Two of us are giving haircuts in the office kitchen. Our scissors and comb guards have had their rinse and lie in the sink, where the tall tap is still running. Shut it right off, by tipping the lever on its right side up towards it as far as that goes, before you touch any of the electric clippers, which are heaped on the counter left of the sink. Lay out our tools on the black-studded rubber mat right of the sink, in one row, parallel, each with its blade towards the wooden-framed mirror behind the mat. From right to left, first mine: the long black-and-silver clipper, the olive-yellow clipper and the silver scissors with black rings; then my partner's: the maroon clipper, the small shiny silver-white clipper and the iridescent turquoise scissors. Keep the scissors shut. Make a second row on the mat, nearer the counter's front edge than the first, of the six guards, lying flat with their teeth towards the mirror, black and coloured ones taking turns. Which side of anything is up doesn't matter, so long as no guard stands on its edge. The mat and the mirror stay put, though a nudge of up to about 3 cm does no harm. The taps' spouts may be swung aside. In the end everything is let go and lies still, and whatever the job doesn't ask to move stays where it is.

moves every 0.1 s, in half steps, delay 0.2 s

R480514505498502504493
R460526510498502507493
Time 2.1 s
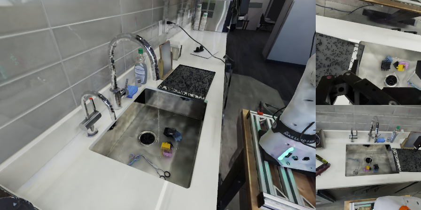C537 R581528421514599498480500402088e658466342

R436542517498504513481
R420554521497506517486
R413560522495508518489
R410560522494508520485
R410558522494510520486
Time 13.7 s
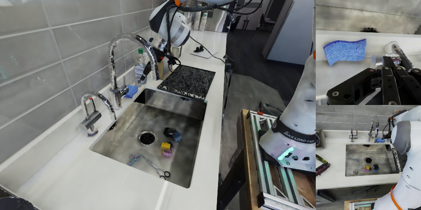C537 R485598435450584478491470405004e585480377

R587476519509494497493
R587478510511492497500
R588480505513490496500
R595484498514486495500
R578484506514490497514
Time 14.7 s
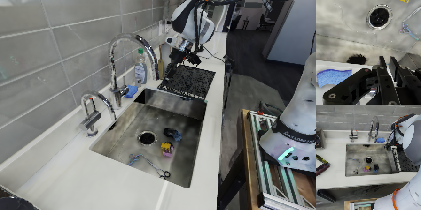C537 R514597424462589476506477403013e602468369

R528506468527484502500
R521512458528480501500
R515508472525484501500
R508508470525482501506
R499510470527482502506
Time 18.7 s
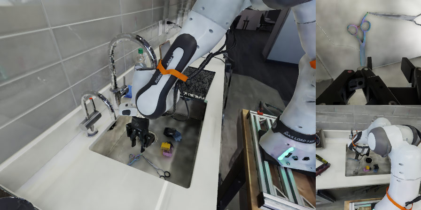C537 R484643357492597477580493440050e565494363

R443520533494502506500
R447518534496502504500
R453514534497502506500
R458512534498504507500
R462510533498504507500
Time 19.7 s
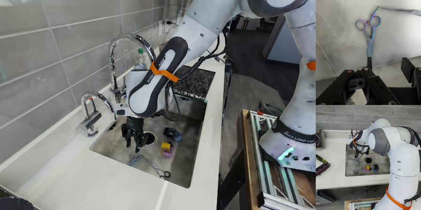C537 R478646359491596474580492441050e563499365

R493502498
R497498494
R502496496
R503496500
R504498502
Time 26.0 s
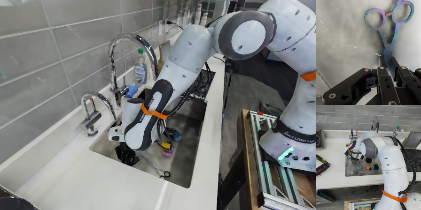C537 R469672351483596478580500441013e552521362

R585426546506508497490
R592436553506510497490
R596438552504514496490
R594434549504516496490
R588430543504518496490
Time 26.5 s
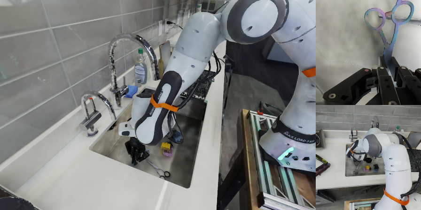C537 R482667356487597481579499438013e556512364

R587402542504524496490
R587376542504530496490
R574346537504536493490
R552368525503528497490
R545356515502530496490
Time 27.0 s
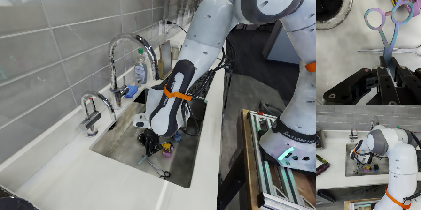C537 R498659364490598485570497429013e562500365

R542356507500532494490
R544350508500536492490
R532378502499526496490
R524410496499516499490
R517444495500508500490
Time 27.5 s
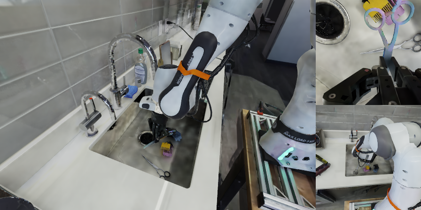C537 R505640368491599490555496416013e573484359

R514466497
R507474499
R503474500
R500474500
R500478500
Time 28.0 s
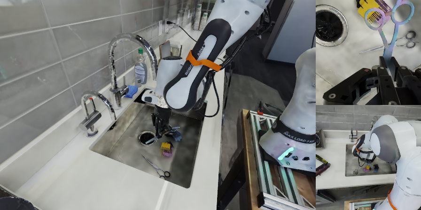C537 R507634368492599491550496414013e579479356

R501486499
R501494499
hold
R500504500
R499506499
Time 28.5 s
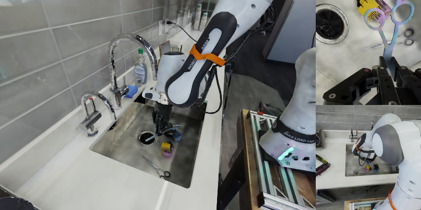C537 R507630368491599490550496413013e582476356

R497504500
R496504501
R496504501
R496504501
R496504501
R496504501
R521480508501510501490
R545456515504520504490
R579426530506532506490
R604402536507540510490
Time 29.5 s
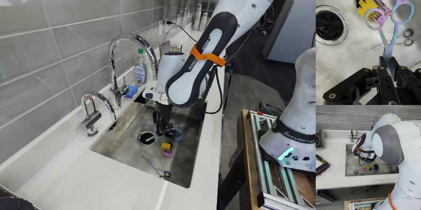C537 R508630368491599491548496412013e583475356

R609402542503540511490
R607412542501536513490
R599428543500532511490
R571448531500522508490
R566462540497520508490
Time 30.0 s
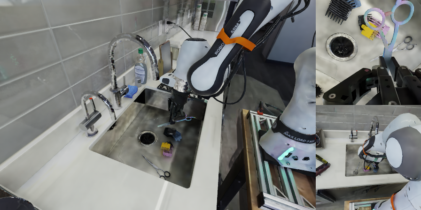C537 R523618377487599496527499404013e599467355

R563472551497522508490
R566478567496524507490
R553480555496518507490
R550486558494516508490
R548494562493514507490
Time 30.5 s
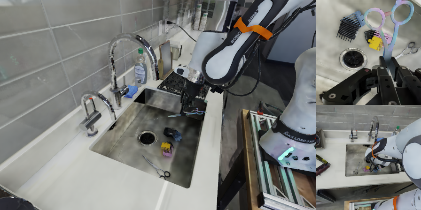C537 R535614385485599496512498401013e611463357

R552500572491516505490
R543500559493510504490
R538502563493510504490
R532506569490510504490
R532508583490514504490
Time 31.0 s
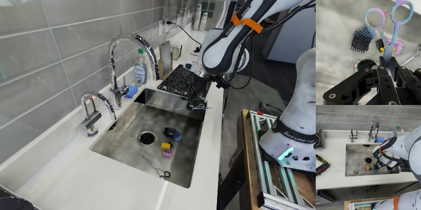C537 R544614397483598494500494400013e614463360

R521508571493510504490
R514508581494510503490
R507508588497512503490
R505508601497514503490
R501506582499510501490
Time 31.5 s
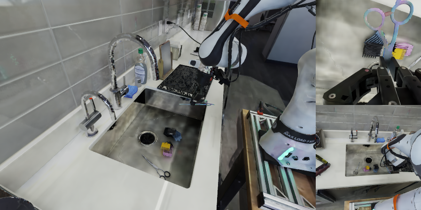C537 R550615408481598491491489401013e613463363

R495504585500510503490
R487502590500512503490
R482498600501514504490
R485500583503510503490
R478496584503510503490
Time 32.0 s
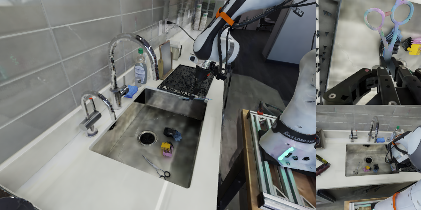C537 R551615422480598492482488402013e608465366

R468494586506510503490
R461490595507514504490
R467492576504512504490
R464492576504512504490
R460490580506514503490
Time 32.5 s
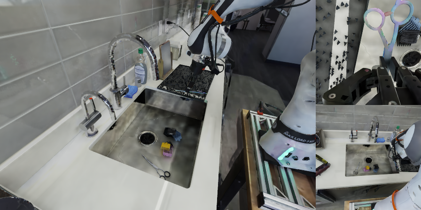C537 R547613437479598497475492404013e602468369

R453486589507516504490
R462490573504512504490
R462490576504512504490
R459490581507514504490
R454486591508516506490
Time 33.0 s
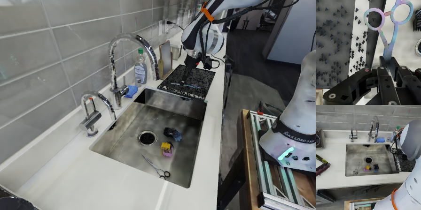C537 R541610449477597503468495405013e597470372

R462492573506512506490
R462512576506514506490
R460530577506514506490
R463534569504512504490
R469554552503508503490
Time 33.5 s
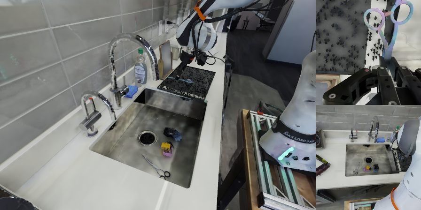C537 R535608461476597509461499408013e592474375

R478564535503504503490
R484566524
R488562520
R491552520
R490540518
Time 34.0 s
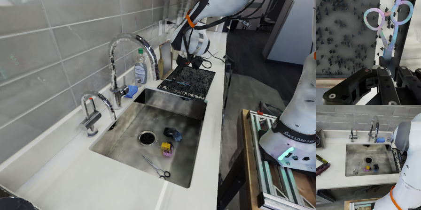C537 R532616467476597510456499410013e585480379

R491532517504498504490
R491524517504498504490
R493522515504498504490
R493522515504498504490
R493524513504498504490
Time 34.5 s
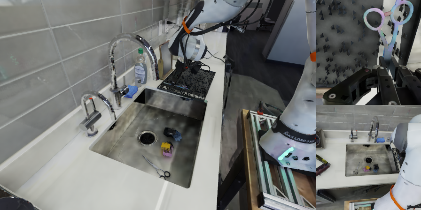C537 R532622467477597511456499410013e582484382

R493526513504498504490
R493520513504498504490
R494516514504498504490
R494510514504498504514
R494508514504498504512
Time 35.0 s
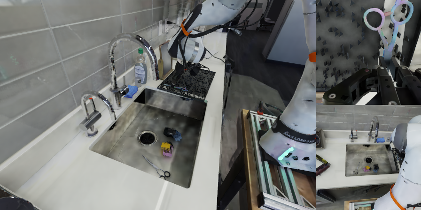C537 R531625467477597511456499410013e581485383

R493506513503498506512
R494506511503498506510
R496508510
R498506507
R498504504
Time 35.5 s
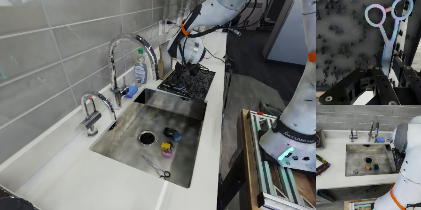C537 R531625468475596512456499410025e581486384

hold
hold
hold
hold
hold
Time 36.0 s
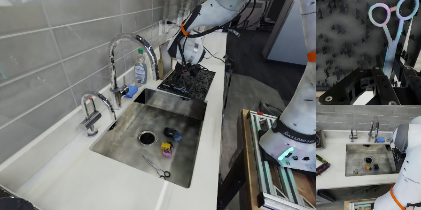C537 R531626469474596512457500410025e581487385

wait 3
R510476496
R516452493
R523414481
R529382464497500497500
R519394424493504496500
R505420390489506494500
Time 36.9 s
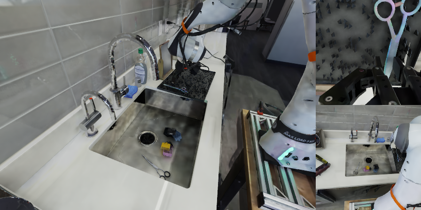C537 R531621471474596514457502410025e583485383

R496452368487508493500
R502478393487506493500
R507490397489508491505
R511496401489510491505
R509496394489512491505
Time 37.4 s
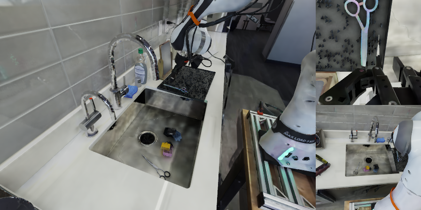C537 R528610458477596512456500410025e589475373

R510494413490510493500
R515496408492510491500
R520502406492510491500
R524508394492512491500
R523504414494510494500
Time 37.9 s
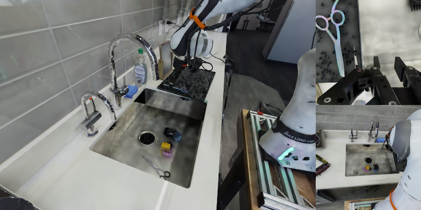C537 R526611444481598508452498412030e590473368

R526508414494510494505
R529510412494512494505
R532514403493512493500
R529508420494510494500
R527510416494510494500
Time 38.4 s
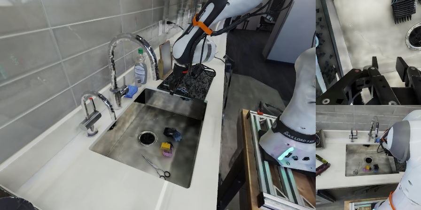C537 R528616428486599505447497415035e591471363

R527512413494512494500
R528516402493512493500
R524510421494510494500
R519512418494510494500
R515514414494510494500
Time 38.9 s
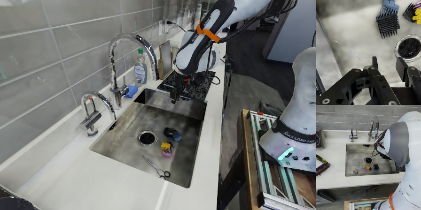C537 R529620415490599503443497418035e592471360

R509520403493512493500
R510514421494510494500
R503518419496510493507
R499524421496510493507
R493532412496510490500
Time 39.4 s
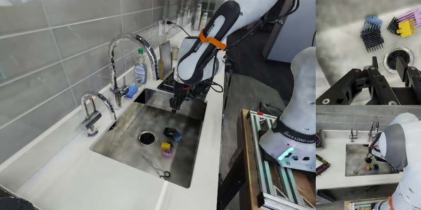C537 R529623401493600500440496420036e590471356

R499528432497510491500
R490532432496510490500
R480534433496510490500
R468538426496510490500
R474532441495508491500
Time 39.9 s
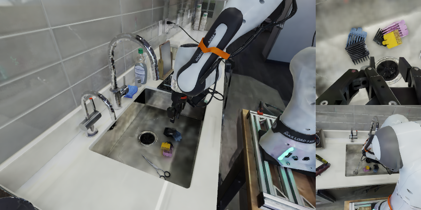C537 R527628388497600498437497422042e587473352

R469534441495508489500
R465536440495508489500
R453540434493510487500
R464532445496508490500
R462534445495508489507
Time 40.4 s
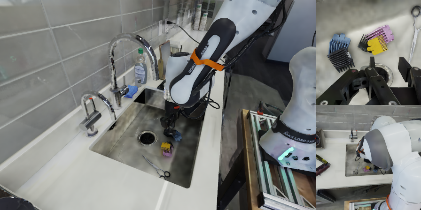C537 R520633378500600496436497423042e581477348

R457536444495508489507
R453538442495508489500
R460532452496506490500
R467530457496506490500
R473526463496506490500
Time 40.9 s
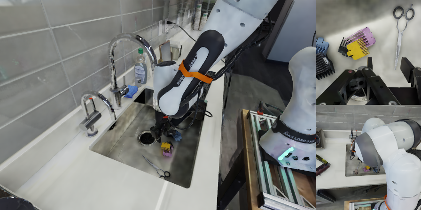C537 R511639368504600493435497424049e574483344

R475522466496506490500
R479518470497506491500
R485516473497506491500
R491512476499506490500
R492510477499506490500
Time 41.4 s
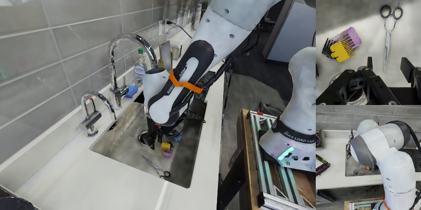C537 R504644362506599491434498425049e569488342

R493510479499506493500
R493508481499506493500
R496508482499506493500
R500506486499506493500
R503504489499506493500
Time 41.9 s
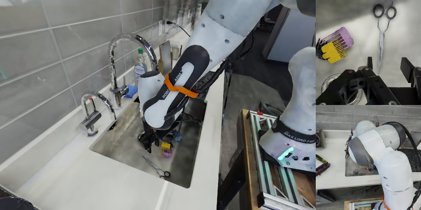C537 R502645359507599491434498425049e567491341

R509502492499506493500
R509500492499506493500
R510498493500506494500
R510498493500506494500
R509498495500504494500
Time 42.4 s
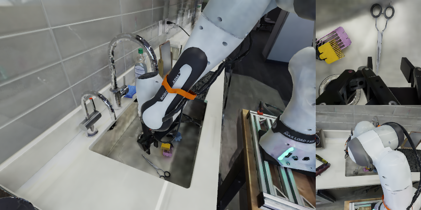C537 R501646358508599490433498425049e567492341

R506498497
R504498502
R503498506
R503498506
R501500504
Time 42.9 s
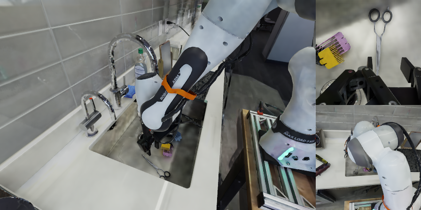C537 R502646357510599489431499427049e567492340

hold
hold
hold
R504524496503500503494
R506550492504502504494
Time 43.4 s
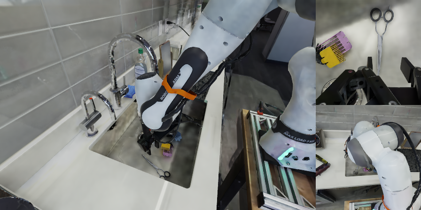C537 R502646357510599490432500427049e566492340

R509576486507502507487
R510594482507504510491
R506578483505504509493
R505572487503504509495
R497562491503504509495
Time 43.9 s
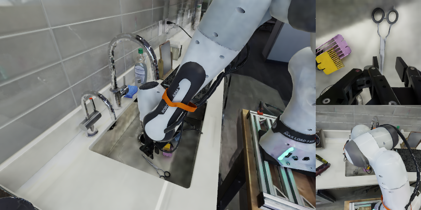C537 R504655356509599493432502427033e563497338

R490552493500504508495
R490548493498504507500
R490542496498504507500
R489538497498504507500
R489530497496502507500
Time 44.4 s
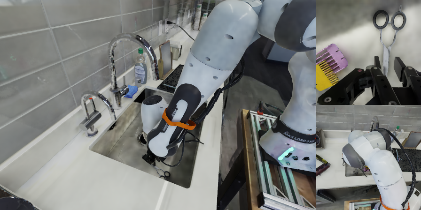C537 R506665354508600496431503427028e559504337

R489526497496502507500
R490524498496502507500
R490520498496502507500
R492518497497500506500
R492516497497500506500
